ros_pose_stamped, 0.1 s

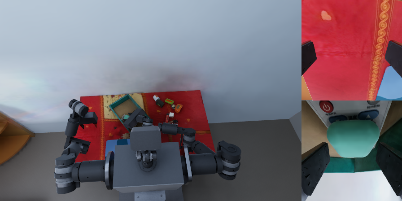R 450 151 43, 45 55 -70, -77 64 0, 56. L 372 416 91, -2 0 -100, 3 -100 0, 86. Camera -168 -16 1268, 53 -2 -85, -6 -100 -2
right_pose: {position: {x: 0.4500, y: 0.1507, z: 0.0433}, orientation: {x: -0.390, y: 0.837, z: 0.164, w: 0.348}}
right_gripper: {position: 0.0558}
left_pose: {position: {x: 0.3724, y: 0.4161, z: 0.0914}, orientation: {x: 1.000, y: 0.017, z: -0.012, w: 0.001}}
left_gripper: {position: 0.0860}

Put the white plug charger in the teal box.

right_pose: {position: {x: 0.4501, y: 0.1509, z: 0.0434}, orientation: {x: -0.389, y: 0.837, z: 0.165, w: 0.348}}
right_gripper: {position: 0.0535}
left_pose: {position: {x: 0.3722, y: 0.4163, z: 0.0914}, orientation: {x: 1.000, y: 0.017, z: -0.013, w: 0.001}}
